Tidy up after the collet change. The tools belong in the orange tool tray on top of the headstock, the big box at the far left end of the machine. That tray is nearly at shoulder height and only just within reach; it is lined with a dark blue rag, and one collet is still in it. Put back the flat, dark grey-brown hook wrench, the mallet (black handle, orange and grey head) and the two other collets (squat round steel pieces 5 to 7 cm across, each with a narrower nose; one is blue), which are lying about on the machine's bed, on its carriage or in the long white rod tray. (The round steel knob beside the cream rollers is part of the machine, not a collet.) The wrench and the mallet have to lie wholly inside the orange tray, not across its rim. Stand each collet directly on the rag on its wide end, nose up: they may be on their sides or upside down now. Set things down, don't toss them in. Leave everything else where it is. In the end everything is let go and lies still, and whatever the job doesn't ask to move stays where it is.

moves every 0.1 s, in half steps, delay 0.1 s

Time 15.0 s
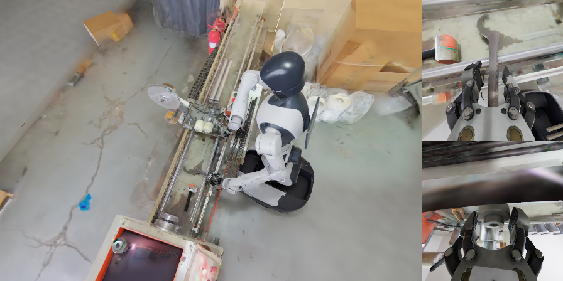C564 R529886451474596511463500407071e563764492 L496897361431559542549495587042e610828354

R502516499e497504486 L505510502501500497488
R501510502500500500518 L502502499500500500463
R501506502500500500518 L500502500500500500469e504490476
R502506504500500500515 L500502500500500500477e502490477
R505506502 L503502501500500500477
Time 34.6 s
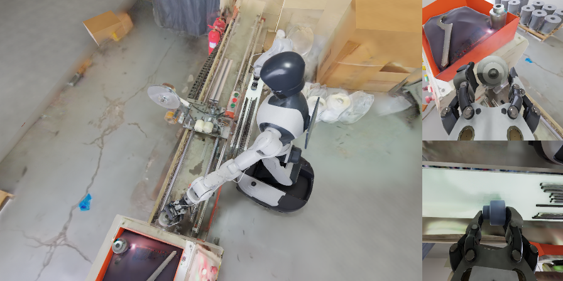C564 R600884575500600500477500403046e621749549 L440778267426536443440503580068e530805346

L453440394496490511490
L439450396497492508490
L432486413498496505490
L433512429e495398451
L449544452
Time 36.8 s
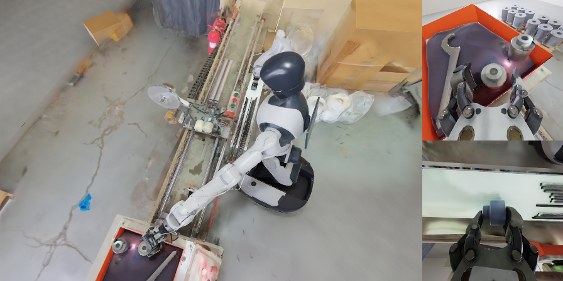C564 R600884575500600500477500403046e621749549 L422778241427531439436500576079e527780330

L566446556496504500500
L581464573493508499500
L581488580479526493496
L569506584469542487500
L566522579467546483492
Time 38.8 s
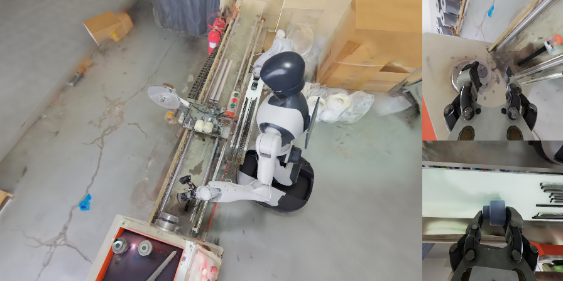C564 R600884575500600500477500403046e621749549 L453840314431572503567563541051e573806315

L516628532482534469495
L513626529484534468500e440424470
L512622528486536467500e417414477
L516624519483538466500
L513620518484534468495
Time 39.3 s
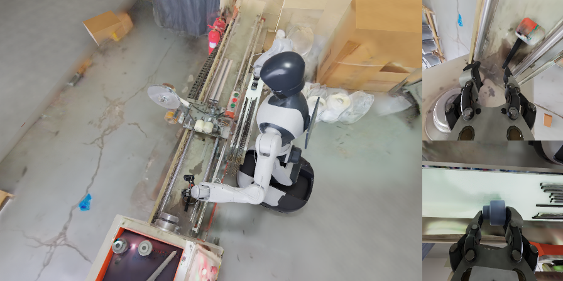C564 R600884575500600500477500403046e621749549 L457873323456589512590543507047e560793311

L505610522486532471495
L497586526491528478500e428526552
L496572524494522483500e438522551
L495544512495514489500
L496528509496508493500
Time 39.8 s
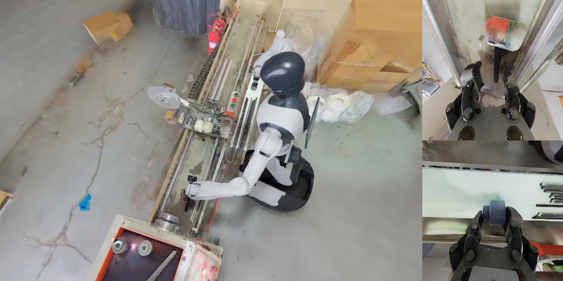C564 R600884575500600500477500403046e621749549 L459895327477597511595524482042e544796320

L497510504
hold
hold
hold
L496512497
L496522496
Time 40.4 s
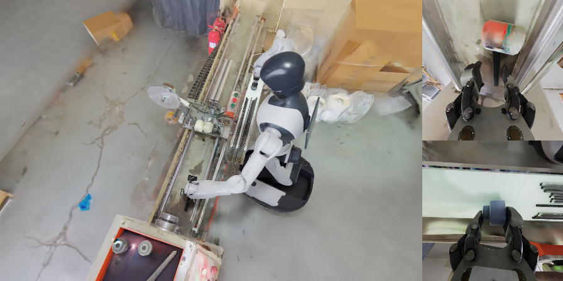C564 R600884575500600500477500403046e621749549 L458897327479597510595523480042e540799325

L497550495
L495570494
L499562498
L498540501
L497518499500498500485
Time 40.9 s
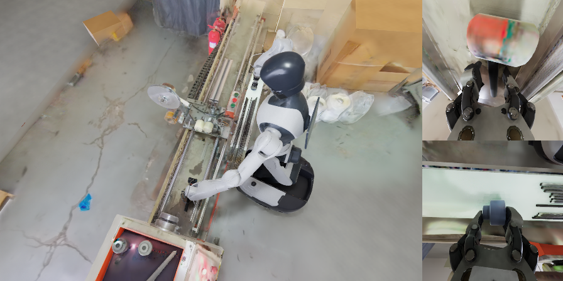C564 R600884575500600500477500403046e621749549 L458910326479597510595523480042e536804334

L500506500500498500485
L498500501501500502464
L500500500500500500471
L499500498500500500478
L499500498500500500478
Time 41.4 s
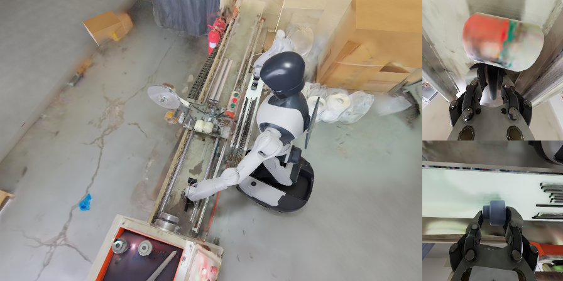C564 R600884575500600500477500403046e621749549 L458911327479597510595523480024e534805337

L499500498500500500478
hold
hold
hold
L499486498
L499472498
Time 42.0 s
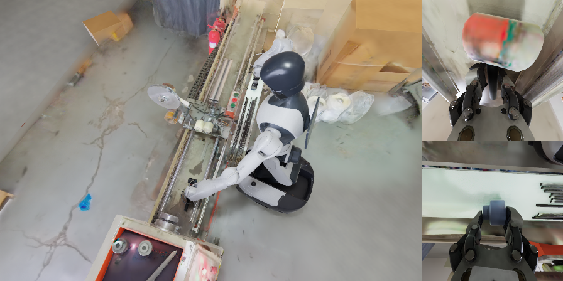C564 R600884575500600500477500403046e621749549 L458910327479597510595522480024e536804334

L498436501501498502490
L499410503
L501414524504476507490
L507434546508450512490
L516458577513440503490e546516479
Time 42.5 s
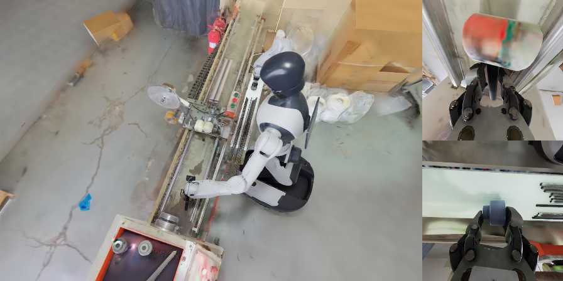C564 R600884575500600500477500403046e621749549 L458894330474596507596527498024e543800324

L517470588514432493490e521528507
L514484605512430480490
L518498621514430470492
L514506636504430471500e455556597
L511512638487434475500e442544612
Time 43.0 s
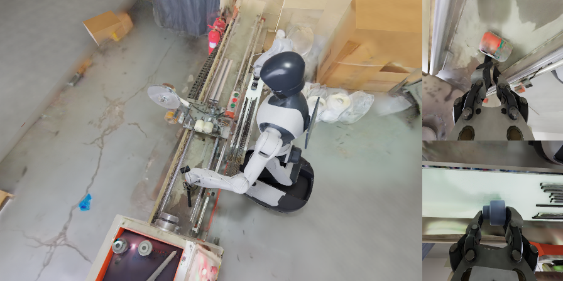C564 R600884575500600500477500403046e621749549 L462892350486599497582513555000e546809329

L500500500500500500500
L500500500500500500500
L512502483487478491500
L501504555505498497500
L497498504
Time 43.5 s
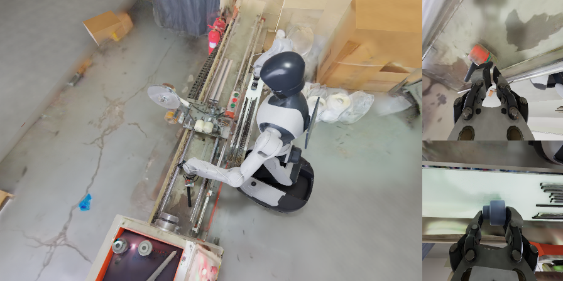C564 R600884575500600500477500403046e621749549 L463893357492599492576511564000e541812338

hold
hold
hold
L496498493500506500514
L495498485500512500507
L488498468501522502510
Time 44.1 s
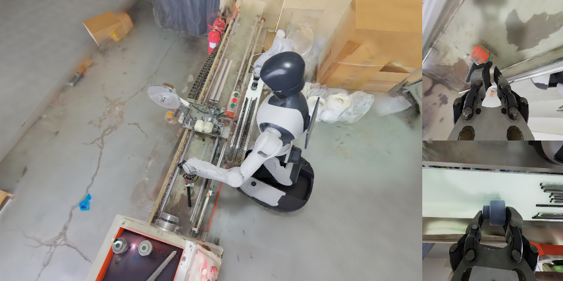C564 R600884575500600500477500403046e621749549 L462892356491599493579512560008e540811337

L484498454501532502505
L482504433499542503518
L478512426499552503515e484454468
L482518428499546503518e478454478
L485520434498536501511
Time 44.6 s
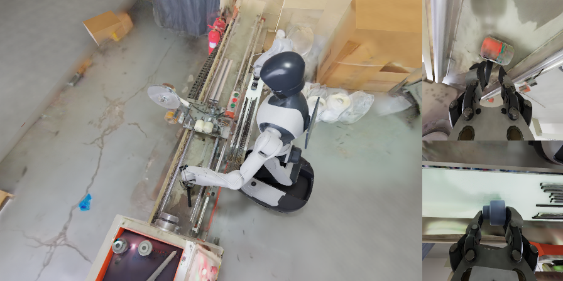C564 R600884575500600500477500403046e621749549 L457894342486599499596514525029e538804332

L492516457497524499509
L495510476497514499500
L498504492500508500500
L500502496e494486496
Le494488496
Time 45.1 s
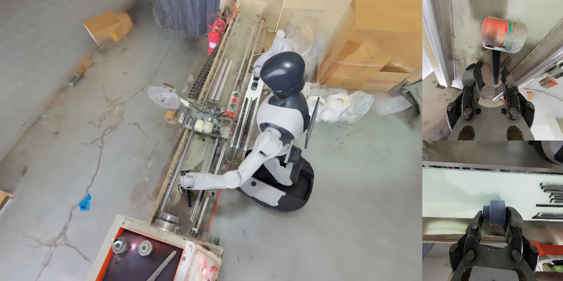C564 R600884575500600500477500403046e621749549 L456897336486599500598514512038e535800331

hold
hold
hold
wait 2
L501510502
L500522500
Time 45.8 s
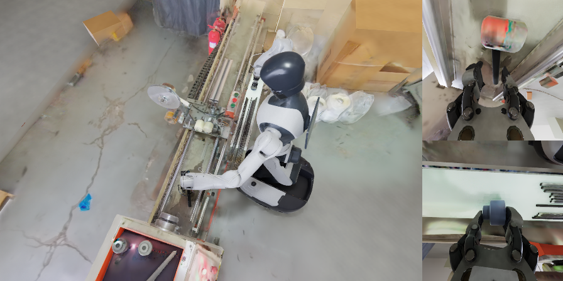C564 R600884575500600500477500403046e621749549 L455897335486599500598514512038e534800332

L503544501500498500500
L504560503
L504558504
L502546504
L500528500
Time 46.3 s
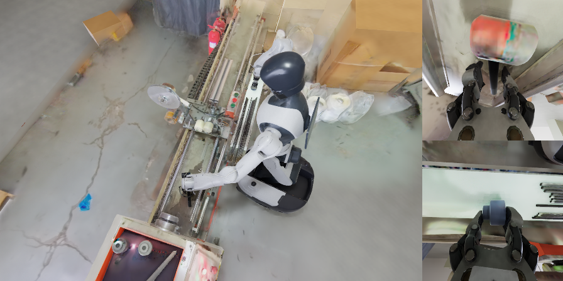C564 R600884575500600500477500403046e621749549 L456909335485599500598514513038e531804340

L500516500
L498506501500498500490
L499502503500500500490
L499502503500500500466
L499502503500500500471e491492504
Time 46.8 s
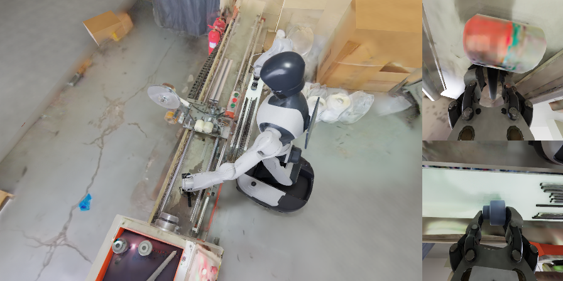C564 R600884575500600500477500403046e621749549 L456911335486599500598514513024e529805345

L499500503500500500477e493492504
L500500500499502498477
L501502502499502498477
hold
hold
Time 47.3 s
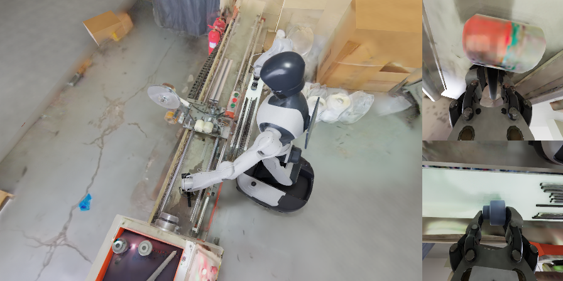C564 R600884575500600500477500403046e621749549 L456911335486599500598514514024e528804345

hold
L501496502496500500490
L502490504491500500490
L504488521487496500490
L503486537487492500490
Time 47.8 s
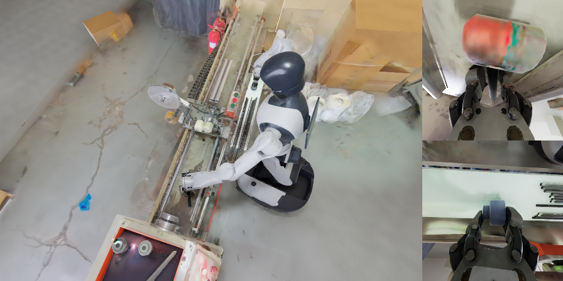C564 R600884575500600500477500403046e621749549 L456910336487599491598514514024e530804344

L502488562489488501490
L501490573489482501490
L504490579491480500490
L505490576491480500490e488508539
L506490575490476498490e484508548
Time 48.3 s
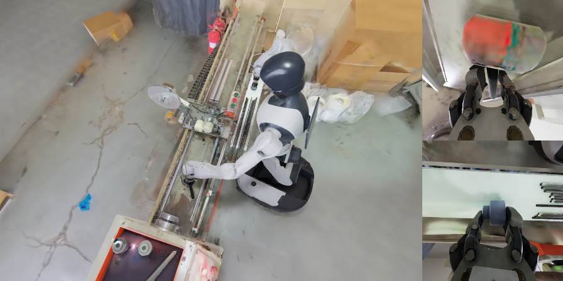C564 R600884575500600500477500403046e621749549 L459908352490597479595516528024e530808348

L505486573488476499490
L509490576493470499490
L514492572495464498490
L514492563496462500490
L515492562497462499490
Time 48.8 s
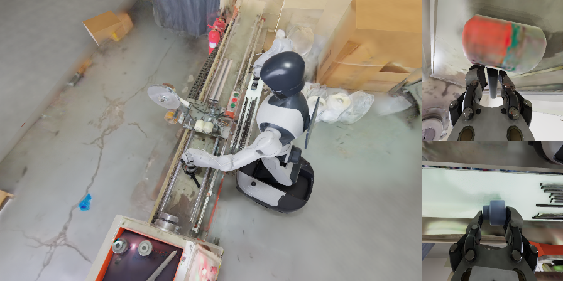C564 R600884575500600500477500403046e621749549 L463907369500595468583518553024e527810363

L514492560497462499490
L515494562497462499490
L512498550500474500490
L509500536503484501490
L502500517503492501520
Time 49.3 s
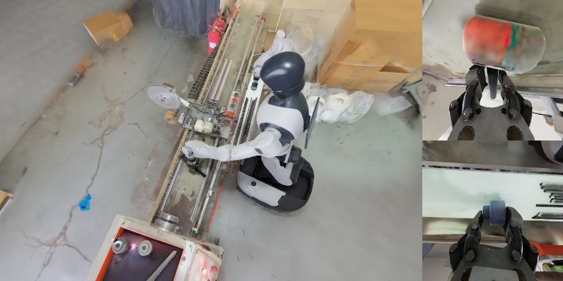C564 R600884575500600500477500403046e621749549 L467906381509594467566519572024e525809377

L500500509503496501519
L499500507503498501516
hold
L499498494504500503500
L500498491508500507500
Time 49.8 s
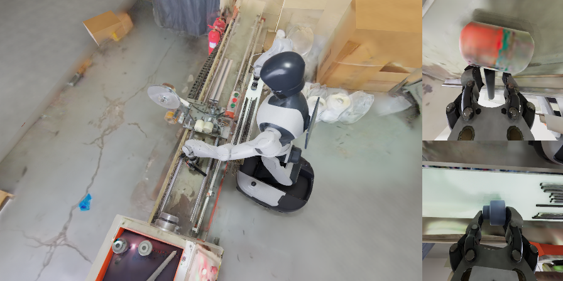C564 R600884575500600500477500403046e621749549 L468906383509595469566518573042e527810372

L504498489518500518500
L509498491526502525500
L515496486535506534500e565512340
L518494487543506541500e579494337
L524492477544508543500
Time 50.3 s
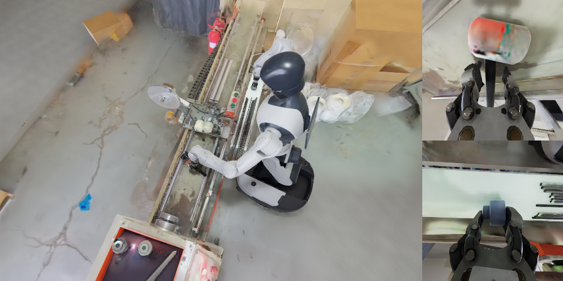C564 R600884575500600500477500403046e621749549 L468905382482598497562514577042e540814345

L530492480546508542500
L531492478546506542500
L532494479546506542500
L529504483530504528500
L525514487516502514500
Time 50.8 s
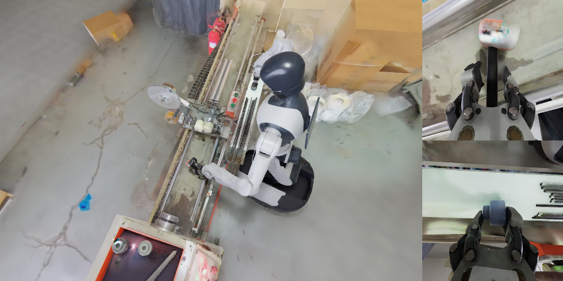C564 R600884575500600500477500403046e621749549 L472904378449579534562507578042e558810322

L509506500508502507485
L507504501503500501485
L503496505503502501464
L504496507502502499471
L505496506500500500475
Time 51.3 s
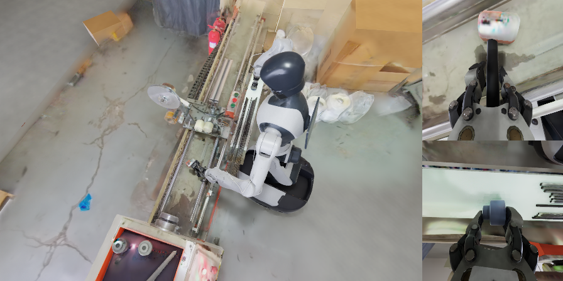C564 R600884575500600500477500403046e621749549 L473905377446576537562506578026e561810320

L505496506500500500475
L503496505500502500475
L502498504
L500498504
L499498503
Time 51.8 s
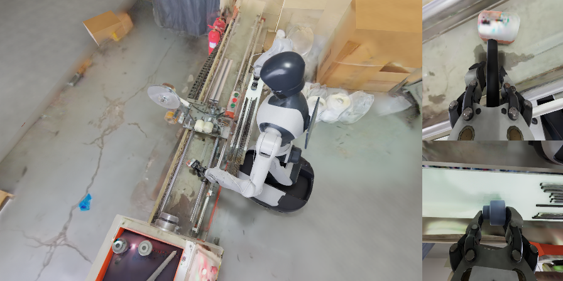C564 R600884575500600500477500403046e621748549 L473905377447576537562506578026e561809320

hold
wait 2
R500486500 L498484501
R500472500 L500470500
R495436503 L496438497
R491410504 L492412493
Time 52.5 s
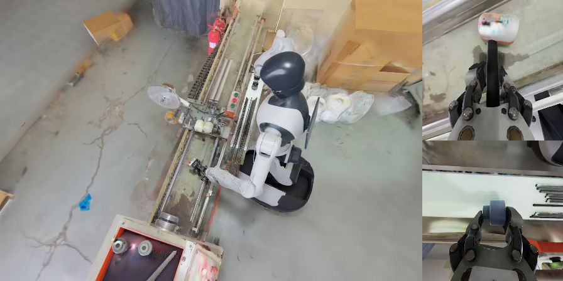C564 R601879574502600499477499403046e623744547 L475900378448577537563505578026e561804317

R484406499504520503490 L488392477502492508490
R479412493504538503490 L488388459501484511490
R476432483501552502490 L492390444499480512490
R473448482503562501490 L490388440500478513490
R471456474501564502490 L491392437497476513490e543434470
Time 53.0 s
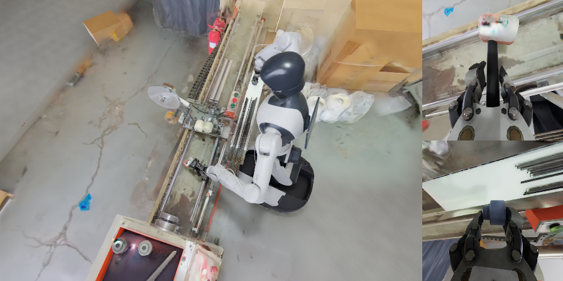C564 R598860571501600500442501419046e628730542 L472872367436571529549509586026e566787306

R469458469502564504490 L493392437497476513490e576476478
R468458467502564504490 L491388433500474513490
R463458462501564502490 L487384430499474516490
R461458457501564502490 L486384431499474516490
R459458454501562502490 L485386429501472515490
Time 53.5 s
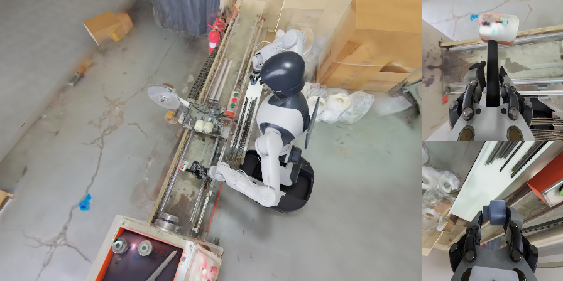C564 R591851561501600500405501469046e632725538 L471845352425565514529514595026e581781303

R459458449502562499490 L485386425502472517490
R457458445501564497490 L486386422500472518490e550522511
R453460438499562494490 L485392416500470518490e537524511
R455460437497560490490e423454449 L482390415503468519490
R455462433496560484490e396446427 L482392411503468519490
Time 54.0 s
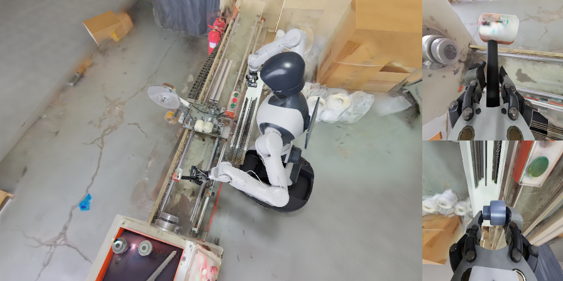C564 R581842545505600494405506530046e627720532 L468819333417555494502515599026e592785304

R456462435496560479490 L482396411503468519490
R451464429492560479490 L483402403503468519490
R449464425489560479490 L483404399504466521490
R445466422485556479490 L485408394504464521490e481526507
R445468422483554479490e427504431 L483410394504466521490e471528505
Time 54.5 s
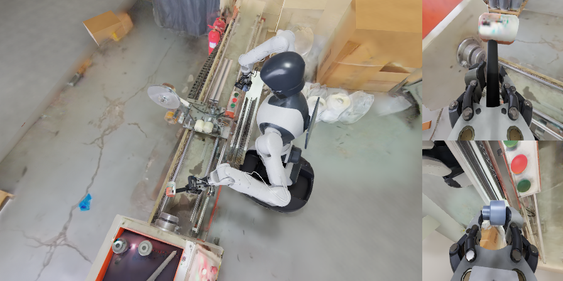C564 R569833523515596474440529574046e604712513 L465797309415543470472510595026e591787305

R443470417481554480490e450510454 L483410394506466521490
R437470402473556482490 L484412392505464520490
R429470390467556488490 L484420387502464517490
R428470388466556490490e509508531 L483428386501464515490e443506502
R426472387468550494490e527508563 L484444378501464511490e437508505
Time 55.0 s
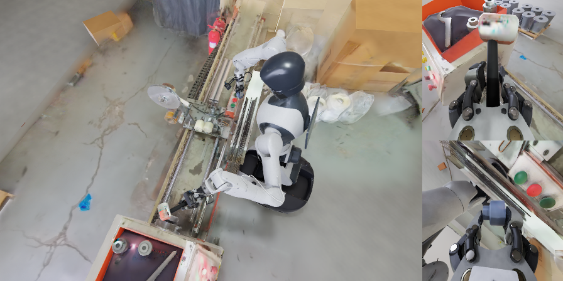C564 R553826500508585449488552585046e593715505 L461778282423533446443502582026e582787304

R426468383462542501490 L481454377501464511490
R430474387465536502490 L482472375498464505490
R433480393468530503490 L481482373496466500490
R430480392469524505490e488530530 L482490370496466497490e429474506
R430482392467520505490e482538536 L482492370496464497490e423466512
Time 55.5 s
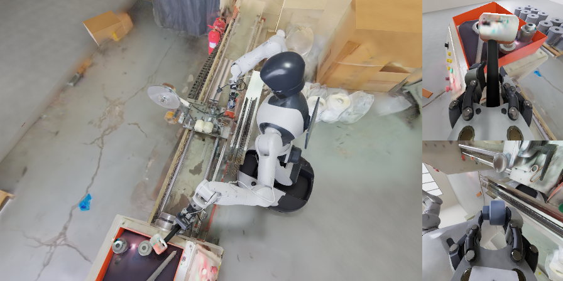C564 R534821472486567427513574566046e593719512 L456773250442530424421501561026e566781305

R427480389464516509490 L472492378500472500490
R426484392468510507490 L462490380497482499490
R426488392469504509490 L461506392497490499490
R424490393469500509490e442578505 L465524403497492499490
R422492394469498509490e442592500 L482536428495494498490
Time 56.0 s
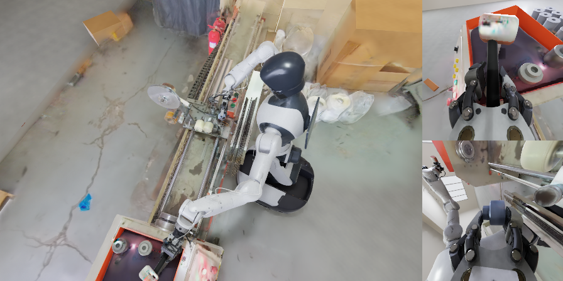C564 R515818445476543413513590541046e583732515 L445777226452533419414499551026e548766309

R452492435479500506490 L493516445490494498490e440434541
R452494435479500506490 L499518445488492499490e429466551
R462492456485500505490 L497514459488494499490e439494544
R452492435481500507490 L500514478489496496490e462510528
R433494420476500510490 L504516489492498497490
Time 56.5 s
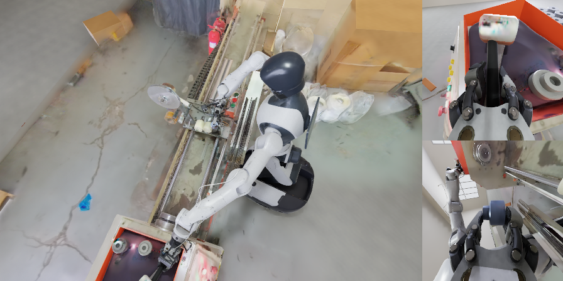C564 R503818431474527408509596526046e573749512 L443785218454531417413501549026e537757316

R434494412473500509490 L504504494496498500514
R447496426477498507490 L504496494497498499511
R462494452483498506490 L504496494500498500509
R473492469488500504490 L503498496
R487490484493502504490 L503498496
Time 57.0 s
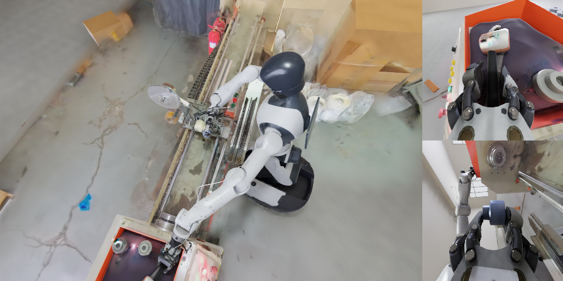C564 R491819416474511404504599511046e566764503 L443785217454530417413502549036e536758318

R494488492 L503498496
R496488497 L504498498
R496488497
R496488497
R496488497 L503502496
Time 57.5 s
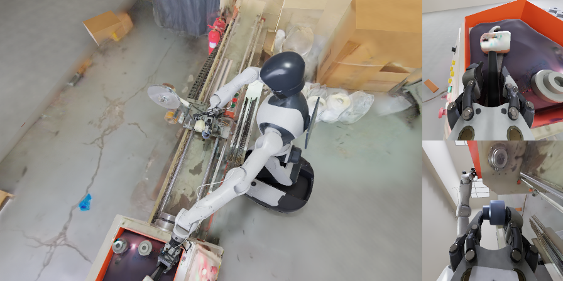C564 R491819415473510404504599510046e566766502 L443785218454530417413502549036e536758318

R496492497 L503500496
R497494499
hold
hold
hold
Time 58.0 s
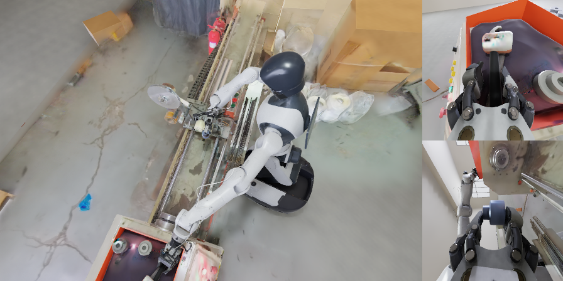C564 R490818415473509404503600509046e566766502 L443785217454530416413502548036e537758317

hold
L499486503
L502474504
L518470504500500500500
L518470522
L519458551505502506500
L525454590505508511500
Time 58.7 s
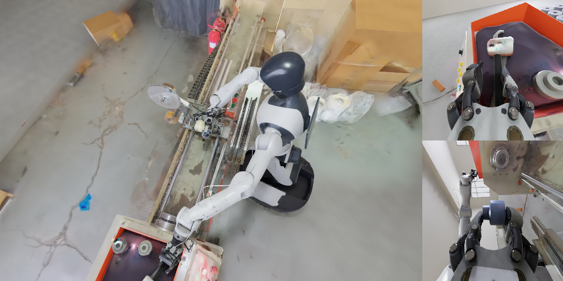C564 R490818415473509404503600509046e566766502 L446778220455530416413508549036e546762311

L550452618504508513500e591666468
L570444639501522520500e614686481
L591438645500534527500e632688496
L608450634498542528507e638674516
L599476625496546524507e626642533
